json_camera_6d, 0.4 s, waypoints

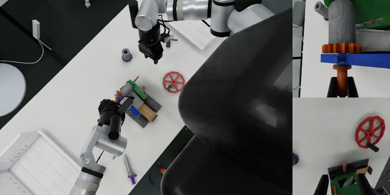R 23 -189 832, 9 47 88, 74 56 -37, 53. L -153 35 787, -8 -45 89, 66 64 39, 16. Camera 932, 0 -19 -98
{"right": {"position": [0.023, -0.189, 0.832], "rotation": [0.669, -0.681, 0.297, 0.738, 0.562, -0.373], "gripper": 0.053}, "left": {"position": [-0.153, 0.035, 0.787], "rotation": [0.745, -0.619, -0.249, 0.663, 0.641, 0.387], "gripper": 0.016}}

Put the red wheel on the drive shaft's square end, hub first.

{"right": {"position": [0.023, -0.189, 0.832], "rotation": [0.668, -0.679, 0.306, 0.740, 0.560, -0.373], "gripper": 0.052}, "left": {"position": [-0.152, 0.033, 0.788], "rotation": [0.745, -0.619, -0.248, 0.663, 0.642, 0.386], "gripper": 0.000}}
